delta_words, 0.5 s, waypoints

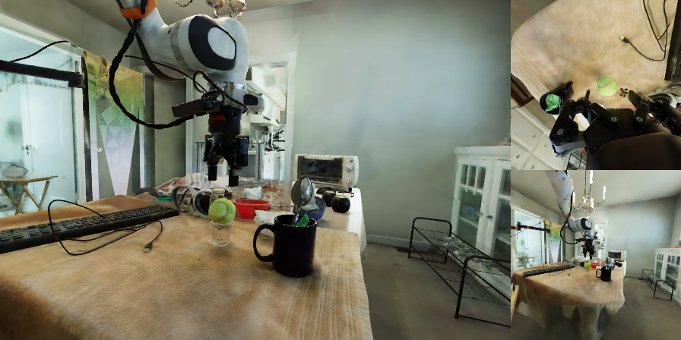R -73 84 522, -2 100 -1, -64 -1 76, 88. Camera 233, 0 9 100, 100 -4 0

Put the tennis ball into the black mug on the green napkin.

R right 2 down 76 away 12 tipright 1
